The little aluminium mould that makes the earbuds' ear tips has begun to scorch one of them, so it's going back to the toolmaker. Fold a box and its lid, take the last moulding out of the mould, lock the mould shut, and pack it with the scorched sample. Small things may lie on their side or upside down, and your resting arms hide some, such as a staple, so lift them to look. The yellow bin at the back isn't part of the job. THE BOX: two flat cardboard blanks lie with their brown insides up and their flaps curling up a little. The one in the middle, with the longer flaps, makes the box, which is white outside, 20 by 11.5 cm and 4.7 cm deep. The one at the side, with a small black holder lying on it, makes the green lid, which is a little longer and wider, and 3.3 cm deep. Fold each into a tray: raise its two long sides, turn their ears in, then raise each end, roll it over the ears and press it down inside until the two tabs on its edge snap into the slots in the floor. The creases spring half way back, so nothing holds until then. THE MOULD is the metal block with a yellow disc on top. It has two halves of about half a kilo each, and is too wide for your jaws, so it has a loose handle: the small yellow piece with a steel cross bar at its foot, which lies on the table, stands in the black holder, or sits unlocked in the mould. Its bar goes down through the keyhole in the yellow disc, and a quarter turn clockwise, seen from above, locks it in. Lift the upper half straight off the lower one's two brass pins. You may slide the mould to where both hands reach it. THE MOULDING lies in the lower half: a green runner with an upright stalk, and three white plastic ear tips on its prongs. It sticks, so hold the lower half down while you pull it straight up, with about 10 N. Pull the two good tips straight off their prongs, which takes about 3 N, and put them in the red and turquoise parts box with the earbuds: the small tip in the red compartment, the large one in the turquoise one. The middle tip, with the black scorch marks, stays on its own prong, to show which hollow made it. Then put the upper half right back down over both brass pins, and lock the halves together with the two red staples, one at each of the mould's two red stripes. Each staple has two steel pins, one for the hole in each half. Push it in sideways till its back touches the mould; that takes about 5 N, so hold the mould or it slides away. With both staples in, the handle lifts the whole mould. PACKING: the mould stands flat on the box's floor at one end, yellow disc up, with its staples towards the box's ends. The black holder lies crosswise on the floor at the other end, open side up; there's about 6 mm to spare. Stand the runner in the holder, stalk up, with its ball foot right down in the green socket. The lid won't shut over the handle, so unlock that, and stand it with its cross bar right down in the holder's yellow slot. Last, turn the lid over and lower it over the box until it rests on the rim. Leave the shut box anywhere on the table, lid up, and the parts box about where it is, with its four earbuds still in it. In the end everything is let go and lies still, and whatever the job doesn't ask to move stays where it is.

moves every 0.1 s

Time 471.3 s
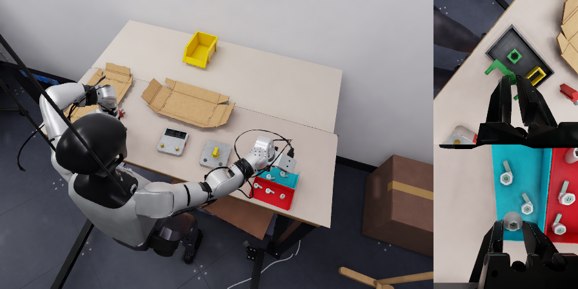C560 R544725359519598506459514410022e500684326 L398720391476597491458498591008e386650374

R496516501
R496513500
R497511500
R497512499e497501506
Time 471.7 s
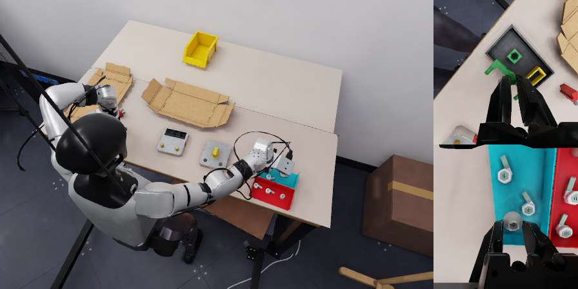C560 R544728359519598507458514410022e500686326 L398720391476597491458498591008e386650374

R497513499e497500506
R497512500
R499508501
R497506502499499502514
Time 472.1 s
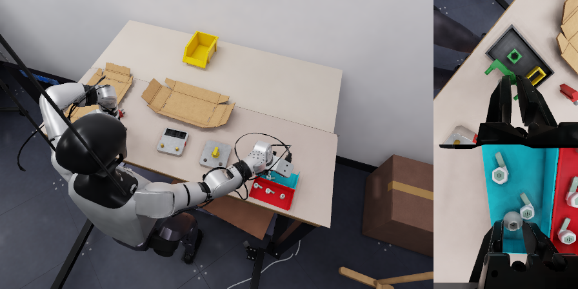C560 R544732359518598506458513410023e499686326 L398720391476597491458498591008e386650374

R497503502499499502509
R497502502499499501506
hold
hold
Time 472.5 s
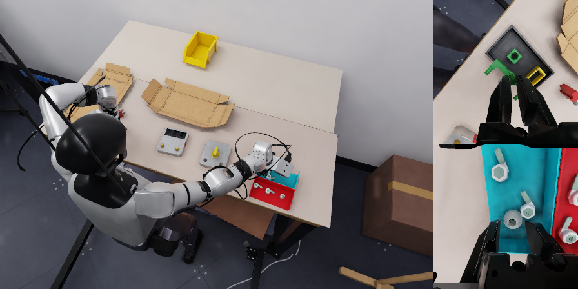C560 R543732359517598506458513410031e499686327 L398720391476597491458498591008e386650374

hold
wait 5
L494501499
L490501499
L488502498
